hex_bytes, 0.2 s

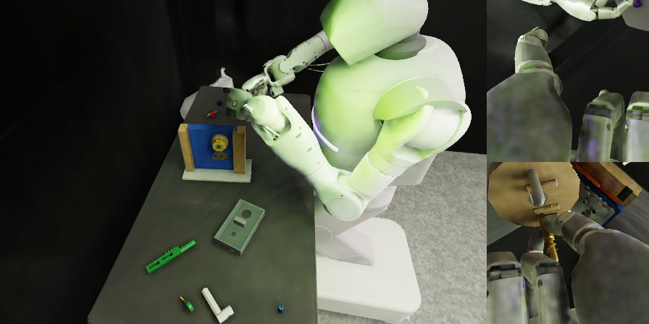R 8 670 948, -24 69 -68, 86 -17 -48, 7, tips -45 -83 193, -44 -97 193, -29 -73 101, -9 -76 96, 11 -84 87. L 7 519 810, 18 52 84, -98 11 14, 91, tips -59 45 197, -60 153 196, -23 80 98, -2 81 92, 15 86 84. Camera 826, 0 72 70, 100 0 0

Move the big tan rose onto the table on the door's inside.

87E7C982E85190A7BCFFF800800800800800800800800800800800800800800800800800800800800800067800800800800800800800800800800800800800800800
